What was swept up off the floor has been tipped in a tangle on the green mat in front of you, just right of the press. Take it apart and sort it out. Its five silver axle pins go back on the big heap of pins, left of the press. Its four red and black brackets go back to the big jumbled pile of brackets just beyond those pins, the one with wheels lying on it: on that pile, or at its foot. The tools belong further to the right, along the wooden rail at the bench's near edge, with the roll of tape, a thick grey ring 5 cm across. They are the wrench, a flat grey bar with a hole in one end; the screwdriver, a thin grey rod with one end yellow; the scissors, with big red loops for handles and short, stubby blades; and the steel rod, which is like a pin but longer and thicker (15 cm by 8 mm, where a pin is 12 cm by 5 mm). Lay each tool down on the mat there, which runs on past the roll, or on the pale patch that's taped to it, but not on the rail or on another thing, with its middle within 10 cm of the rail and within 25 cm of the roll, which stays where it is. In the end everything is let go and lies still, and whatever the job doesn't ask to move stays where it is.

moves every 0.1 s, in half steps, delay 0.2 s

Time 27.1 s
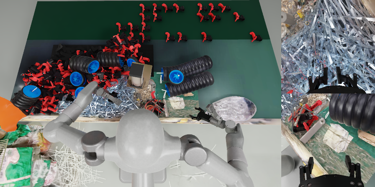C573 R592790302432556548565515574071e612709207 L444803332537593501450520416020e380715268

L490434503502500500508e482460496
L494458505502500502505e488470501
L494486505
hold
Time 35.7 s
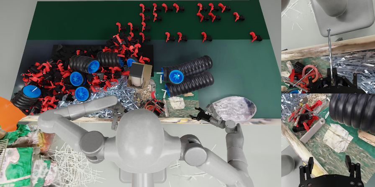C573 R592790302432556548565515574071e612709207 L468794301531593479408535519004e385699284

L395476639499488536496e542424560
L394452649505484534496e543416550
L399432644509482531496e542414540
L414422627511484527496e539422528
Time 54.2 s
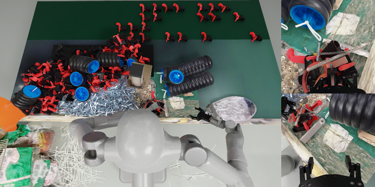C573 R592790302432556548565515574071e612709207 L523803314562565544553506415005e406741273

L509474505
L515452511
L519440512
L517426512
L513420509
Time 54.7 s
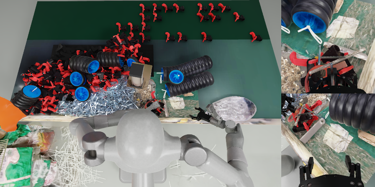C573 R592790302432556548565515574071e612709207 L525794315562565544553506415005e406740274

L509448505
L504482502
hold
hold
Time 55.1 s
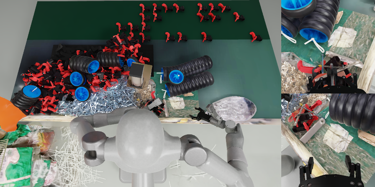C573 R592790302432556548565515574071e612709207 L526785316562565544553506415005e407739276

L500500500502502500496e498496502
L502498502506508499496e495488513
L505494506510516501496e490476525
L501494508514522503496e485464536
L497494510518528504496e480450542
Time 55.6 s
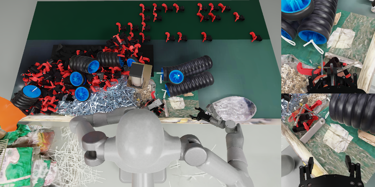C573 R592790302432556548565515574071e612709207 L527784316566563542547509412005e405736279

L487500509521536510496e476436546
L473504511521540514496e474424549
L455510514522544518496e470414545
L435518516522546524496e469406537
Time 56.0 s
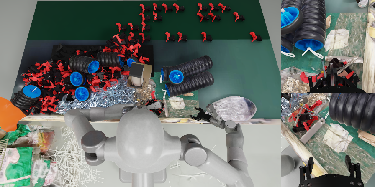C573 R592790302432556548565515574071e612709207 L525784316573561530518525405005e401722288

L410524521521546530496e469398529
L386526523518546537496e468394519
L362526529516544541496e469394507
L340520533512540545496e470396497
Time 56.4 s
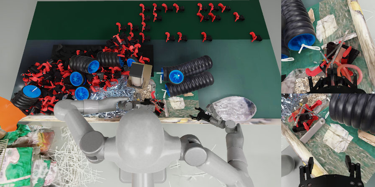C573 R592790302432556548565515574071e612709207 L506789318566574513476537410005e394703293

L323514537509534549496e471400487
L315500538507528550496e472408477
L310490534505524548496e473418470
L316480529502520546496e477430466
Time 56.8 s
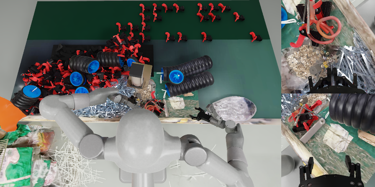C573 R592790302432556548565515574071e612709207 L474792322542591503445528421005e389686291

L330474524500514542496e481440466
L353470518499508536496e483452467
L379470511499506530496e485464471
L412474506500504522496e490474477
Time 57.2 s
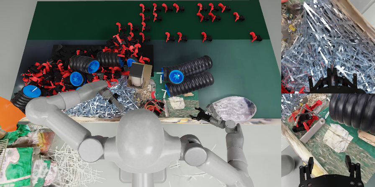C573 R592790302432556548565515574071e612709207 L436787326509600499429505430005e385673285

L448484507501500512496e495484486
L480494502e497494494
L492498501
hold
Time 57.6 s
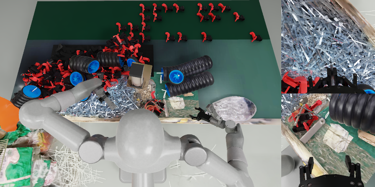C573 R592790302432556548565515574071e612709207 L427784326502600499428500430005e384669282

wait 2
L498528500500500500507
L498556500
L500570496
L500570496e502560516
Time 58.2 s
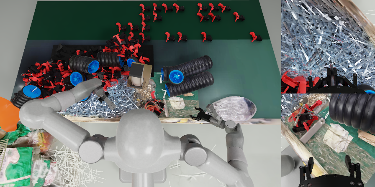C573 R592790302432556548565515574071e612709207 L427789327502600499428501430005e384672283

L500552496e492558503
L501536494
L502526498
L502524502e496534498
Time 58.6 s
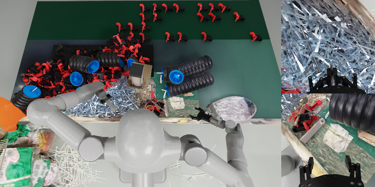C573 R592790302432556548565515574071e612709207 L426801326502600499429500430005e384681286

L502514502500500500516e493528495
L502506498498498500516
L502500500500500500512
hold
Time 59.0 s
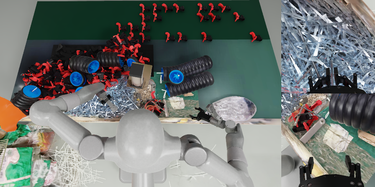C573 R592790302432556548565515574071e612709207 L426803326501600498428500430017e384684286

hold
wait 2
L500484502
L500466500
L500446502e479496470
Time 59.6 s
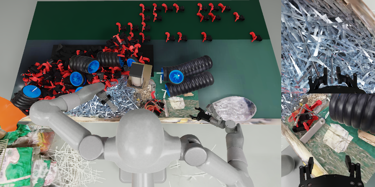C573 R592790302432556548565515574071e612709207 L426802326501600498428500430020e383684284

L502436502e477496464
L502430504
L502426504
L503454506
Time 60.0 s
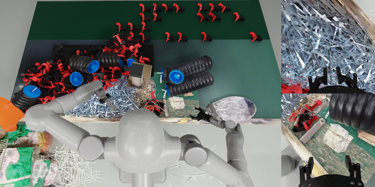C573 R592790302432556548565515574071e612709207 L426790326501600498428499430020e380682280

L502486504
hold
hold
L513506489497498494500e498504496
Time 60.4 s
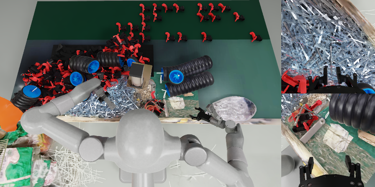C573 R592790302432556548565515574071e612709207 L426784327501600499428500430020e378681276

L549518461492490477500e491516485
L590526433486476453500e481528468
L613522419482464439500e475536452
L617506423482452435500e474536440
L607488438482444437500e476532434
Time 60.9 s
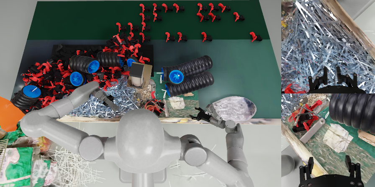C573 R592790302432556548565515574071e612709207 L444788316532594494443514419020e375684271

L579478460483440445500e479524432
L548476481484442457500e484514437
L524482494487452469500e489506451
L510490497492470483500e493502469
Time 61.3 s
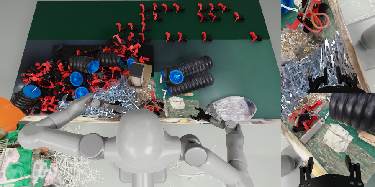C573 R592790302432556548565515574071e612709207 L462783308568573507491518402020e371689259

L502496496497488494500e497500486
hold
hold
hold
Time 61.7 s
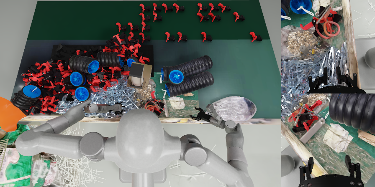C573 R592790302432556548565515574071e612709207 L463782308572568514505516401020e370690254

hold
R501496508e502496504
R501484528500502498500e511486513
R497472555500506496500e523474528
R489460575500508496500e532460543
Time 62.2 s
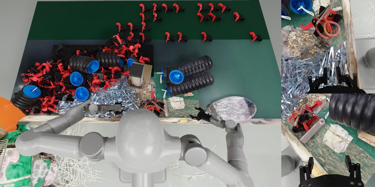C573 R592787306434556550567515573071e614706210 L463782308572568514505516401020e370690254

R476456587496506496500e538450559
R456460591491504495500e539444575
R436468586487504491500e537438589
R414482568481500490500e530436600
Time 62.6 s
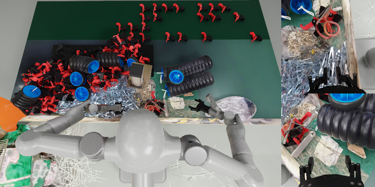C573 R588780323439559553572515567071e619699220 L463782308572568514505515401020e370690254

R394498544475496488500e519438611
R383514517470492485500e509442618
R376532482466488483500e497450619
R379544449464484479500e485456618
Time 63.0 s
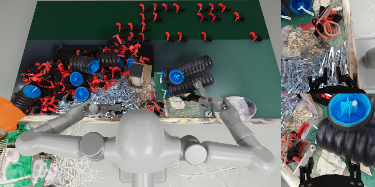C573 R566780333446574540575521563071e623686243 L463782308572568514505515401020e370690254

R395542430466480475500e476464611
R410538416469478475500e469472601
R427536408472478477500e468480587
R448528415476480480500e469488571
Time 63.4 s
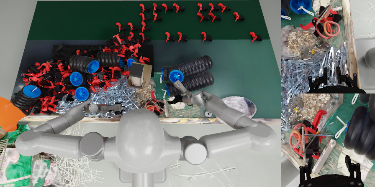C573 R548787321456588517573524565071e620679262 L463782308572568514505515401020e370690254

R466518433483482486500e475492553
R480510458491488491500e485496532
R491504485498496496500e493500513
R495500494
